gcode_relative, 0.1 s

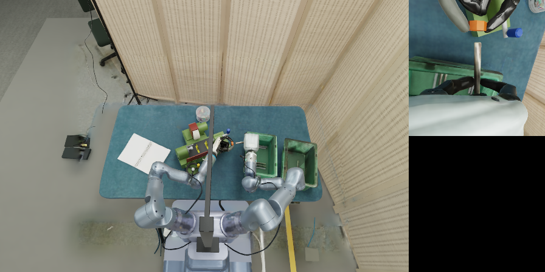R 455 -210 231, 34 5 -94, 93 15 34, 9, tips 1 107 99, -20 120 129, -26 79 87, -42 75 79, -59 69 78. L 441 -129 235, 16 -99 0, 99 16 0, 22, tips 2 93 115, 21 117 144, 30 69 105, 44 68 91, 58 62 77. Camera -152 -7 1407, 48 3 -88, 3 -100 -2

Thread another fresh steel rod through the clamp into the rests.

T1 G91 G1 X-0.5 Y1.8 Z-0.2 A0.0 B0.0 C0.0 S0.0
T2 G91 G1 X0.0 Y0.0 Z0.0 A0.0 B0.0 C0.0 S0.0
